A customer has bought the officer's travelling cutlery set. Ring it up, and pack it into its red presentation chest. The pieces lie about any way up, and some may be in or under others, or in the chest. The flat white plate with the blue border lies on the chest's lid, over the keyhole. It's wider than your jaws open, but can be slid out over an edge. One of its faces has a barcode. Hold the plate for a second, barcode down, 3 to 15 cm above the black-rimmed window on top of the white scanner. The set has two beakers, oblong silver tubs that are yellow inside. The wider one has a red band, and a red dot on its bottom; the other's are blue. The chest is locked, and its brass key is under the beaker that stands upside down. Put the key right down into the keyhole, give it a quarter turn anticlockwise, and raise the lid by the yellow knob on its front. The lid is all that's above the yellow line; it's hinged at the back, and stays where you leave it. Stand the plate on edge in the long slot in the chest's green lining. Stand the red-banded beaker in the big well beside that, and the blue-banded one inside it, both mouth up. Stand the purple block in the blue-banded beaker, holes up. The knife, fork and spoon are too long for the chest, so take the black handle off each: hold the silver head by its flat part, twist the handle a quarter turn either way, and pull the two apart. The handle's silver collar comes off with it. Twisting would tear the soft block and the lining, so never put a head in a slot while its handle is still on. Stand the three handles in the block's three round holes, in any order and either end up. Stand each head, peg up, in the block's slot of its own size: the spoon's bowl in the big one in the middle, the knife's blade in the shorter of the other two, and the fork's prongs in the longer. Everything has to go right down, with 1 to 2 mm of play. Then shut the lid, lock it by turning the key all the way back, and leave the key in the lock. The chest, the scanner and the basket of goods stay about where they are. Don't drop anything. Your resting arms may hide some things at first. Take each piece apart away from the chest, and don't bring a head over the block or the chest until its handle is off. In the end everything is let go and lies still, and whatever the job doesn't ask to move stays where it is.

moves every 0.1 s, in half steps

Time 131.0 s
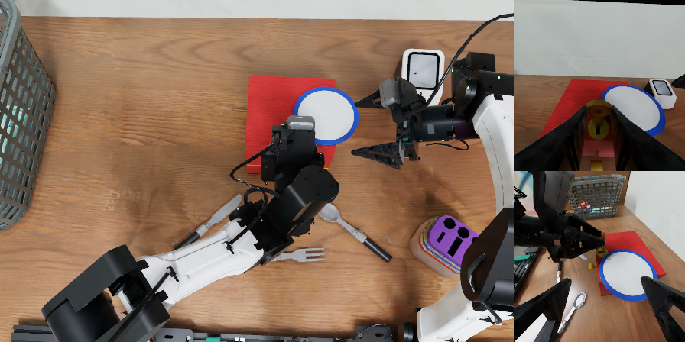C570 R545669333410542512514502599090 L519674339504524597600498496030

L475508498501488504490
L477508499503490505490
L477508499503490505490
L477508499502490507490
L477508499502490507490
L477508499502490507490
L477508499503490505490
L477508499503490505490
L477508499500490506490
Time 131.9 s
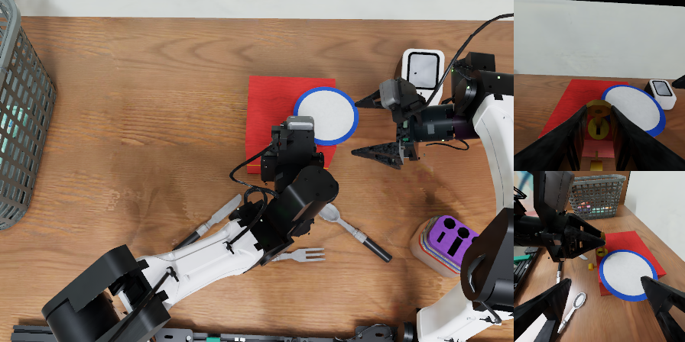C570 R545669333410542512514502599090 L518674339504524597600497497030

L477508499500490506490
L477508499503490505490
L477508499502490507490
L477508499500490506490
L477508499500490506490
L477508499500490506490
L477508499500490506490
L477508499500490506490
L477508499500490506490
L477508499500490506490
L479508499502490507490
L482508498500492506490
L482508498500492506490
L482506498501492504490
R505518504513500500500 L482506498500488506490
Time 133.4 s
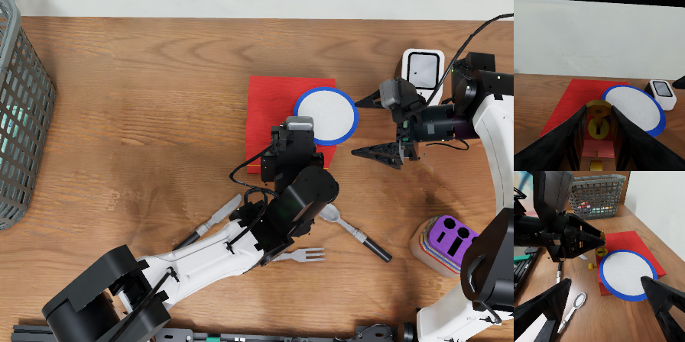C570 R545669334410542513514500599090 L518674339503524597600497498030

R510536508524502498500 L482506498500484506490
R515554507537502496500 L481504500502482507490
R515552505549504493500 L482504503502480507490
R518538502558504492500 L482504503500482506490
R520530498558506492500 L483502501501482504490
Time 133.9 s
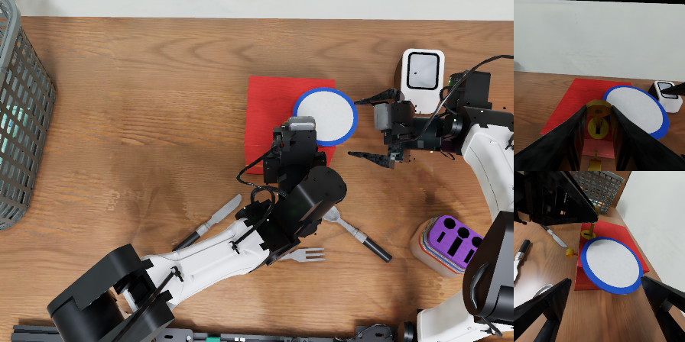C570 R547681339413540529513463592090 L518674339498524597600498503030

R518522491558506490500 L483502501503484505490
R515518486556506491500 L483502501503486505490
R512510477556504491500 L480502502503488505490
R511506472554506491500 L483502501503488505490
R510500463554506491493 L483504501503488505530
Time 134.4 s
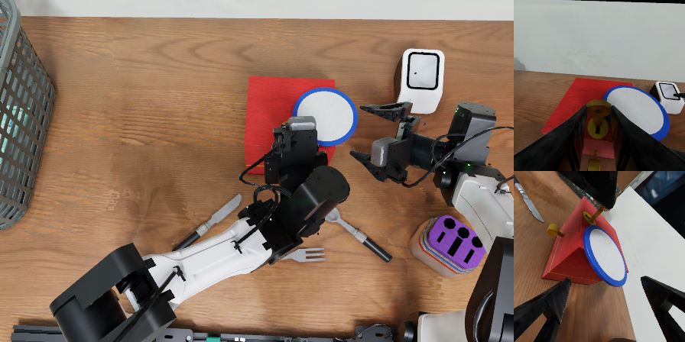C570 R549684339417527548510421561089 L518674339496524597600498505033

R510494459554506491493 L483502501503490505530
R509502467549506491480 L485486480501490504524
R510510476542506493483 L499470458
R512518483535506495478 L507448448504500493500
R515528488528508497485 L514422446510502482500
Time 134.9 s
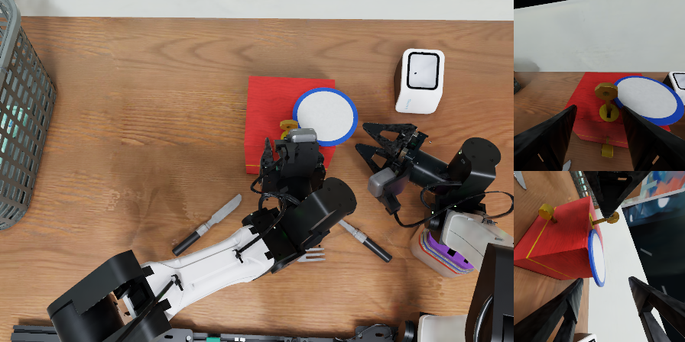C570 R550681336419509558502402518057 L515675333488527596599509510059

R513538487522508499482 L509430467511500480500
R511538485516508501488 L509448486508500482500
R511538485508508503489 L509462497505500485500
R511534487499508504494 L511466497504502487500
R511518497497506503500 L513464498505502485500
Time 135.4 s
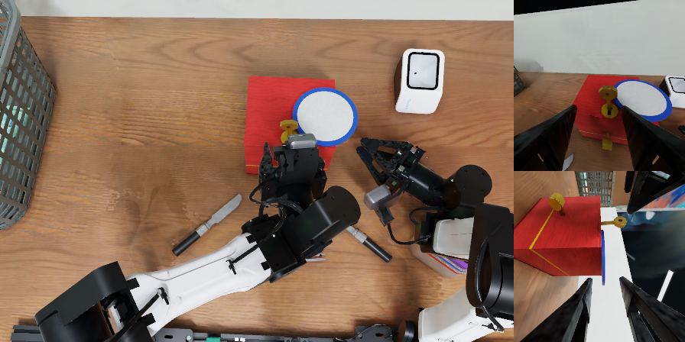C570 R551686334419501559499400500037 L514672330487525596599507511059

R513502506499506504500 L513464498505502485500
R512498508499506504500 L513466498504504487500
R512498508497506503500 L513466498506504487500
R512500508497506503500 L513468498506504487500
R512498508497506503500 L513468498504504489500
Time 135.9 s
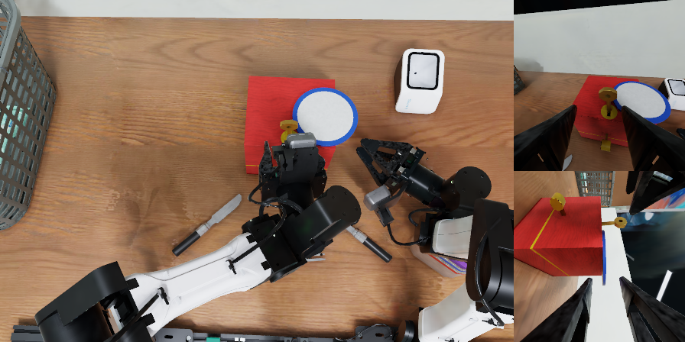C570 R551686334419500559499400499037 L515671330487525596599505512059

R512498508497506503500 L514470496504504489500
R512498508497506503500 L514470496504504489500
R512498508497506503500 L513468498504504489500
R512498508497506503500 L513468498504504489500
R512498508497508501500 L513468498504504487500
